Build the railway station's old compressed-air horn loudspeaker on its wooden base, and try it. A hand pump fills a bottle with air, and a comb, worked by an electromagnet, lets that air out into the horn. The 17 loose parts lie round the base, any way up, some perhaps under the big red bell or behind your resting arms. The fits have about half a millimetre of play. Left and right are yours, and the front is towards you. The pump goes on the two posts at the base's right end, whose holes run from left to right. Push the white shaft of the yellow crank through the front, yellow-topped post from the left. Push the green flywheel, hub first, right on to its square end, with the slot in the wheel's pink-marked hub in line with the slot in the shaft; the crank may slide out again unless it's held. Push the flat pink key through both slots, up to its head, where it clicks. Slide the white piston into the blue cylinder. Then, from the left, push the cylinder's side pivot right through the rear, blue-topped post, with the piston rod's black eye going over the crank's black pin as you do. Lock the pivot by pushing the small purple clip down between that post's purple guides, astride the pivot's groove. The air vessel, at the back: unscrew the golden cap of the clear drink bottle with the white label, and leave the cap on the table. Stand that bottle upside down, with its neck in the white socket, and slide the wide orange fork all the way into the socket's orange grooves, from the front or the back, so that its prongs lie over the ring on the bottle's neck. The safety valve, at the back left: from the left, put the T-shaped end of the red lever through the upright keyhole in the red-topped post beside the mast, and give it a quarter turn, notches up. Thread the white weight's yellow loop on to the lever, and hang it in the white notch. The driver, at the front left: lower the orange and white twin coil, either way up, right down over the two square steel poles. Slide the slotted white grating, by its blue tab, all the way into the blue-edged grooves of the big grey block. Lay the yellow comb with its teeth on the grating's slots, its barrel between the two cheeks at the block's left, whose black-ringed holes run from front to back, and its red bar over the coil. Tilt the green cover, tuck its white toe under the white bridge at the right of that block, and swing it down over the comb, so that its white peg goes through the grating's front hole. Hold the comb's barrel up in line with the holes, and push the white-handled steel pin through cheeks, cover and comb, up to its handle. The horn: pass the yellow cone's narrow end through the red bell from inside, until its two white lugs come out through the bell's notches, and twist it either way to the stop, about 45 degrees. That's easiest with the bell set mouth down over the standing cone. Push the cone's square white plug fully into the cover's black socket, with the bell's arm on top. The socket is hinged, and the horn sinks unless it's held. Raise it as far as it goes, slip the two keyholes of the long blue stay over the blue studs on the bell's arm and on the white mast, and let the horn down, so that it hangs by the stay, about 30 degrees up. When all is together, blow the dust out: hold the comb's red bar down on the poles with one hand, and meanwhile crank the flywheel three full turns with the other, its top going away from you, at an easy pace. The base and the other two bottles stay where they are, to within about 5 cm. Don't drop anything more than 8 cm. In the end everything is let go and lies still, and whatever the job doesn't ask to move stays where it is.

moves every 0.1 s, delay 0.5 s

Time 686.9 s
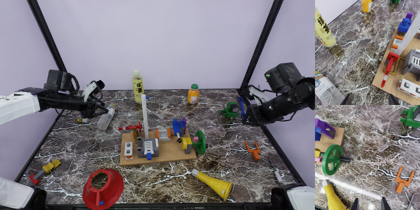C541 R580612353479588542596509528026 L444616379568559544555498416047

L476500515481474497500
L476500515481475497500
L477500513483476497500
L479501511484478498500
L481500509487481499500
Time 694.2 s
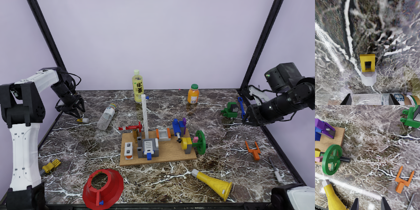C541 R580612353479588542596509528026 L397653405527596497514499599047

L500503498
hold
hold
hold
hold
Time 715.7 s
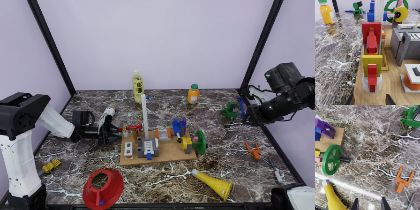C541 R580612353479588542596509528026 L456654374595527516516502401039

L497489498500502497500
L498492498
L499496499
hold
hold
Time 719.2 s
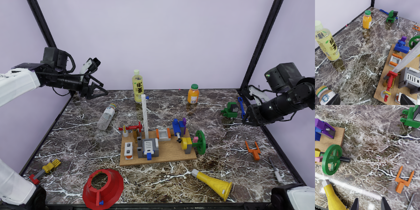C541 R580612353479588542596509528026 L445599390574554540553489416075

L481526518477475518500
L481526516477475518500
L480534514478476518500
L481542512479477518500
L483556506480481516500
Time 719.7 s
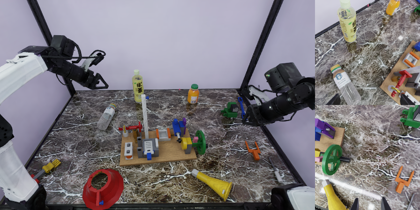C541 R580612353479588542596509528026 L440600399553572544574485435075

L486562505483483514500
L489560504487486512500
L491561506489488511500
L494562512492489510500
L495564515493490509500
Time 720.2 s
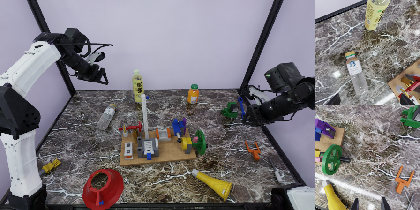C541 R580612353479588542596509528027 L434604408530587540590488457075

L496566516494490509500
L497562515495491508500
L497556514496492508500
L498546512497493507500
L499541510498494507500
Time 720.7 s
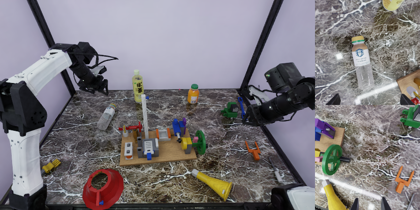C541 R580612353479588542596509528027 L430621408517594529595492471075

L500538508498495506500
L500536506498496506500
L500535505497497505500
L500534504497497505500
L500532503497497505500
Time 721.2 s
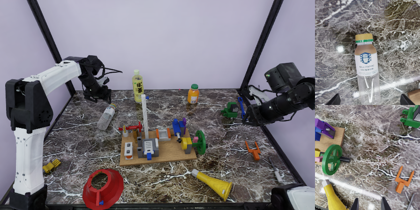C541 R580612353479588542596509528027 L429637411510596525598495479075

L500529502497497505500
L500529501497498505500
L500529501497498505500
L500530501497498505500
L500528500497498505500
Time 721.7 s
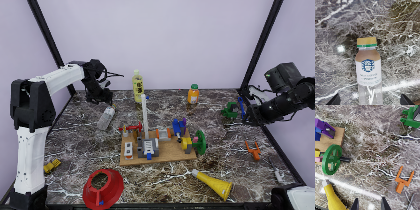C541 R580612353479588542596509528027 L429641413509596525598496481075

L499526500497498505500
L499524499497498505500
L499523499497498505500
L499523499497498505500
L499523498497498505500
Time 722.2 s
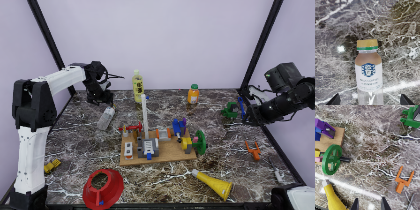C541 R580612353479588542596509528027 L429644414509596525598496481075

L500521498497498505500
L500514498498499504500
L500504500
L499497501
L499496501
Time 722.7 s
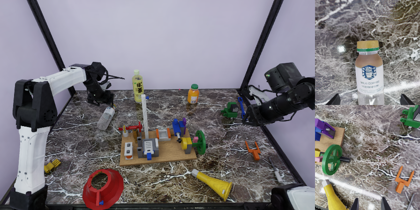C541 R580612353479588542596509528027 L429646414508597525598497482075

L499496500
L500496500
L500496500
L500497500
L500497500
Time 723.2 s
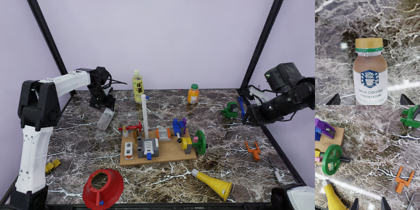C541 R580612353479588542596509528027 L429651414503597522598501483075

L500496500
L500497500
L501500502501500499500
L502503504501499499500
L503510507502498499500
L504515509502498499500
L504519509502497499500
L503523507
L502525505
L501525504
L501524504
L501521503
L499520503
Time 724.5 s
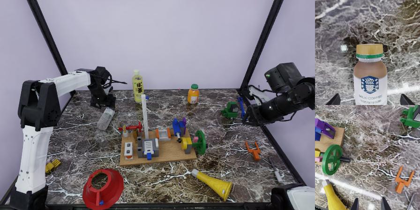C541 R580612353479588542596509528027 L429652416504597526599500485075

L497519503
L497518502
L498516501
L499515500
L499514500
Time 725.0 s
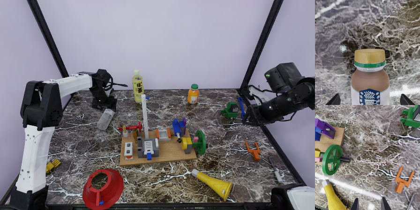C541 R580612353479588542596509528027 L430656417504596526599500486075

L499514500
L499514499
L499513499
L499509499
L500503500
hold
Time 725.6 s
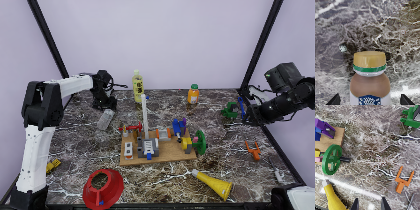C541 R580612353479588542596509528027 L430657418504596527599500486075

L500498501
L499498500
L499498500
L499498500
hold
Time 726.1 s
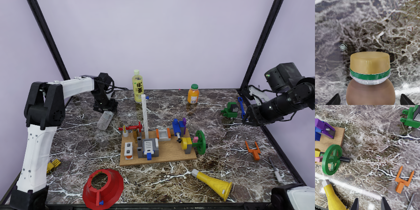C541 R580612353479588542596509528027 L430661418504597524599500486075

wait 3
L499498500500500500466
L500498500500500500466
L500498500500500500478
L500498500500499500491
L500498500500499500491
L500498500500500500491
hold
hold
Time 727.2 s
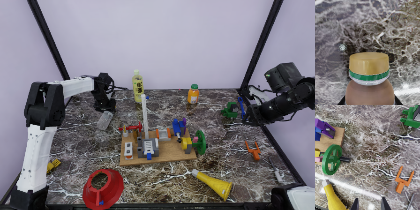C541 R580612353479588542596509528027 L430661418504597525599500486052

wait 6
L500498501
L500499501
hold
hold
hold
hold
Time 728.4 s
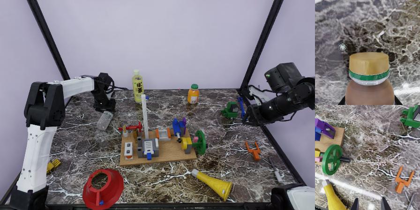C541 R580612353479588542596509528027 L430661417503597524599500486051

hold
R498500499501498498540 L500495501
R496500498502496496540 L500491501
R491499496504492491529 L501479501
R486498495505488487500 L501469500
R484497494507485483500 L504464497501500498490
R485496494508485480500 L507464492500501497490
R487495495510485478500 L510469487500501496490
R487495496510486477500 L514468487501502495490
R489495497510486477500 L519467487502502493490
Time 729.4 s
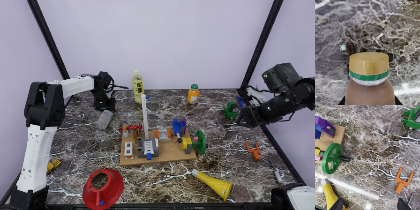C541 R578612352481589542595505532068 L430658418504597525599500486051

R490494498510487477500 L521468487502502492490
R490493498510486476500 L524471486502503491490
R490492498511486476500 L525473485501503491490
R489492498511486476500 L525474485501503491490
R490492498511486476500 L524476484500502491490
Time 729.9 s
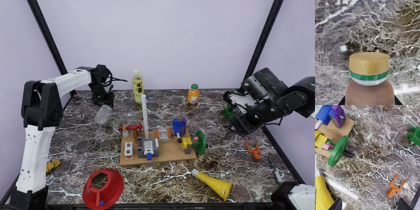C541 R569611349489588547583482553068 L430649418504596526599500485051

R490491498511486476500 L524476484500502490490
R489490498511485476500 L524476484500502490490
R489490498511485476500 L524475484501503490490
R489490498512485476500 L524474484501503490490
R489490498512485476500 L525475483501503491490
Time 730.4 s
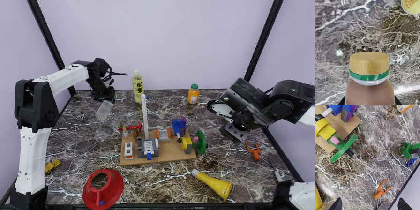C541 R560611346501583555559455567068 L436638415512595530598493482051

R489490498512484475500 L525476483500503491490
R488489498512484475500 L525477483500503491490
R487488498512484475500 L525477483500503490490
R487488498512484475500 L524474484501503490490
R487487498513483475500 L524471485502503490490
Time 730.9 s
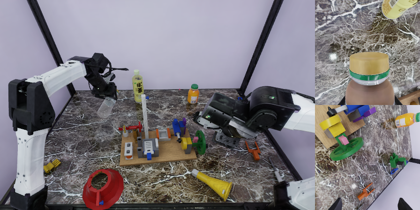C541 R553610343507577563534438571068 L441631413519593533597487480051

R487487498513483475500 L524471485502503490490
R486487498513483475500 L525472485501503490490
R485487498513483475500 L525471485501503489490
R484487498513482475500 L525470486502503489490
R484487498513482475500 L525468486502503489490
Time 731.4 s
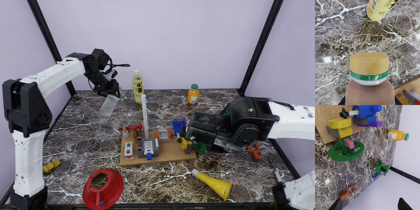C541 R545609341510568573501427568068 L446625409526591534595481477051

R483486498513482475500 L525467486503503489490
R481486497513482475500 L526467486503503489490
R479486497513481476500 L525468485502504489490
R479486497513481476500 L525468486502504489490
R478486497514481477500 L525468486502504489490
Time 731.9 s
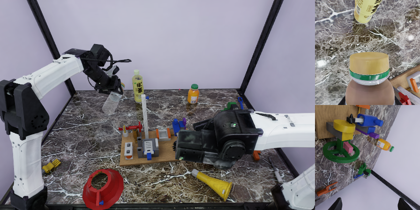C541 R538609338509557581468424557068 L452618406533588535593475474051

R478487497514482477500 L525468485502504489490
R478489496513482477500 L525468483502504490490
R483491497512486480500 L525467484502504489490
R487492498510489483500 L524467484502504489490
R493494500509493488500 L523469485502504489490
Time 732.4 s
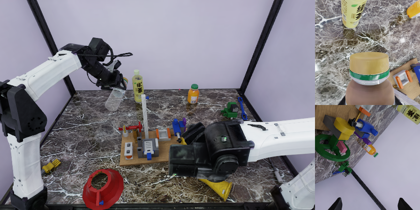C541 R531607336503548588438432539068 L457610404540584537591469471051

R497496501507496491500 L521471485502503490490
R499497501506498494500 L520474486501503491490
R501497501505499495500 L517478488501503492490
R501498501505499495500 L515480490501503493490
R501498501505499496500 L514483490501503493490
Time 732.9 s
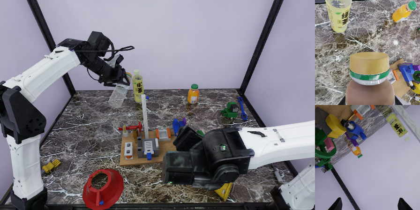C541 R524605334495540591421443521068 L463602401547580538588464468051

R501498501505499496500 L514483490501503493490
R501500500503500497500 L516481489501503493490
L516479489502503493490
L515479490502503493490
L512483491501503494490
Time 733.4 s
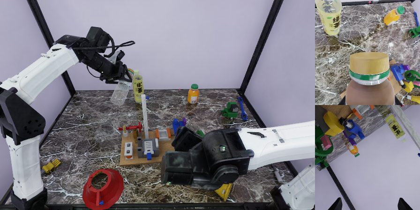C541 R523604334494538592418446518068 L467597399551577539585460466051

R502498500 L510486492501503494490
R502498500 L510488492500503494490
R501498500 L509489492500503495490
L509490493500502495490
L508490494501502496490
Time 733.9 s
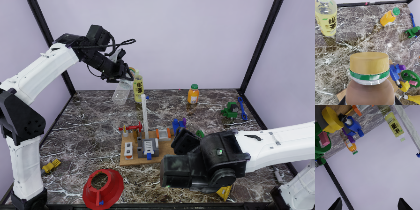C541 R523604334495535593416448515068 L469595398553576539584459466051

L507491495501502497490
R500498500 L504494498
R499498500 L502498501
L500500503
L500501503
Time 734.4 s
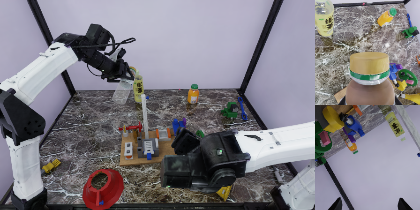C541 R523604334495535593416448515068 L470593397555575538583457465051

L500501503
L500501503
L500501503
L500501503
L500501503
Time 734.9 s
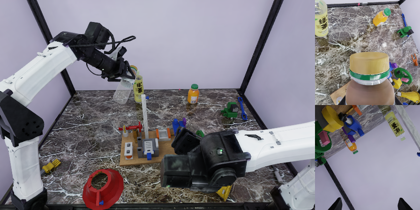C541 R523604334495535593416448515069 L471591395557573537581455463051

L500501502
L499502502
L499503502
L504497499500500499490
L509491496501501497490
L513485494501501495490
L516482492501502494490
L517480490501502494490
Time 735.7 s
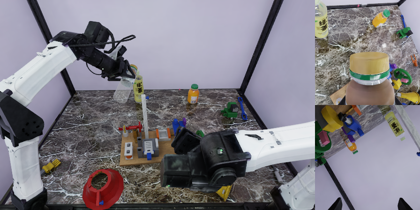C541 R523604334495535593416447515069 L471590396558572538581455463051

L518480490501503494490
L518485490500503494490
L518488489499503494490
L519498489497503495490
L520500489496503495490
L522504488496503495490
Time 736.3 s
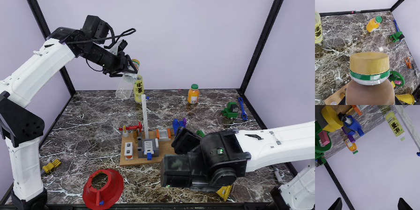C541 R523604334495535593416447515069 L475583394562567541578452460051

L523509487496504496490
L524514487495504496490
L523513485496504496490
L522508485497503495490
L521504484498503494490
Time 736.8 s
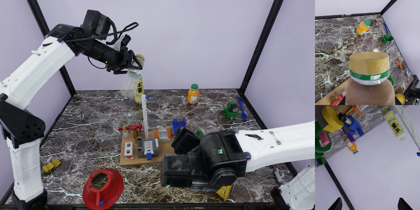C541 R523604334495535593416447515069 L481578391567563539574448457051

L521500483499503493490
L520501483498503493490
L521504484498504494490
L521504484498504494490
L521505484498504494490
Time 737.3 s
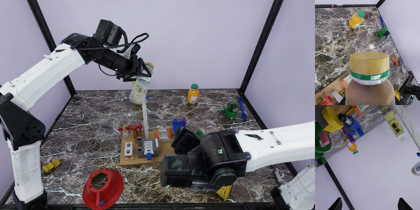C541 R523604334495536593416448516069 L490585387570563533571444457051

L521506483497503494490
L521504483497503494490
L521503483498503494490
L520502483498504494490
L520504483498504494490
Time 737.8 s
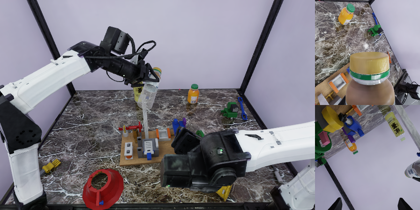C541 R523604334495536593416448516069 L498589382575560529566439456051

L520505483497504494490
L520506484497504495490
L520506484497504495490
L521508484497504495490
L522513484496503496490
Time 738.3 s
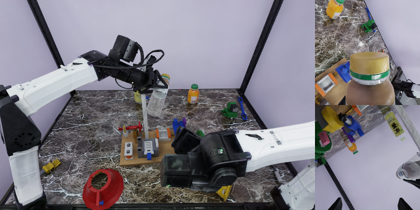C541 R523604334495536593416447516069 L506592378578558525562435456051

L522516484495503496490
L523517485495504496490
L523519487495504496490
L523522487495504497490
L524525487495504498490
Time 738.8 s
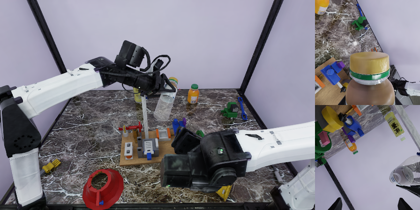C541 R523604334495536593416447516069 L513593373582553521556431455051

L524528487495504499490
L522527488495503499490
L517524490495503499490
L514522492495502499490
L513520493496502499490
